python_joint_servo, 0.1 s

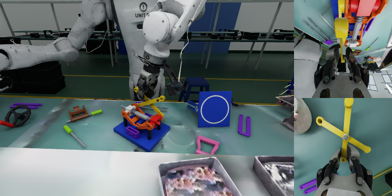R joints -88 -43 127 -70 -61 -16 61, 315 -752 36, 39 -36 -85, -39 -90 20, 16. L joints 142 86 -129 -91 -155 41 1, 366 6 139, -14 -23 -96, 80 -60 3, 16. Camera 844 18 394, -87 0 -49, 0 100 0
right.servo_j([-1.540, -0.752, 2.220, -1.215, -1.067, -0.281, 1.061])
right.gripper.move(0.016)
left.servo_j([2.480, 1.496, -2.245, -1.588, -2.707, 0.721, 0.017])
left.gripper.move(0.016)

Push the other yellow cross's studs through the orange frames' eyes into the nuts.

right.servo_j([-1.572, -0.751, 2.282, -1.304, -1.023, -0.292, 1.131])
right.gripper.move(0.000)
left.servo_j([2.479, 1.494, -2.244, -1.594, -2.708, 0.719, 0.018])
left.gripper.move(0.018)
